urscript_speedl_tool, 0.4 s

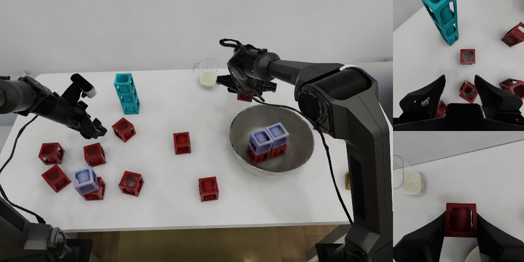R 140 619 602, 17 88 45, 96 -4 -28, 44. L -288 600 465, 27 90 35, 75 2 -66, 67. Camera 695, -1 81 59, 100 2 0

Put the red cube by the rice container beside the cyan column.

speedl(in_tool([-0.032, -0.131, -0.015, 0.29, -0.02, -0.48]), a=5) # right
rq_move(204) # right
speedl(in_tool([-0.086, -0.015, -0.034, 0.00, -0.13, 0.01]), a=5) # left
rq_move(82) # left
